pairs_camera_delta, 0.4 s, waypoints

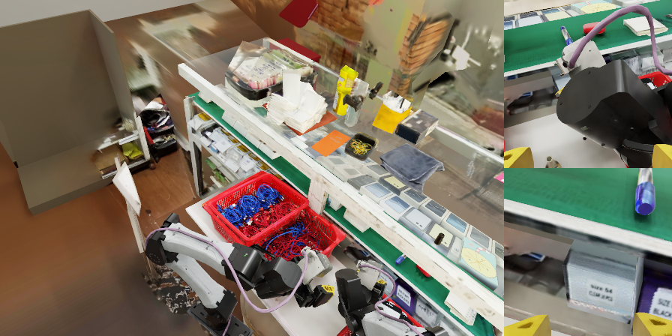R 376 346 1089, 62 -23 75, 78 30 -55, 41. L 185 284 898, 87 6 49, 34 64 -68, 59. Camera 1126, 0 -73 -68

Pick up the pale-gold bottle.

R: position x=-101 y=+38 z=-19 rotation rx=-14.1 ry=-26.2 rz=-9.9 grip=+1 | L: position x=+22 y=-60 z=-1 rotation rx=-9.2 ry=+10.7 rz=-10.9 grip=+1
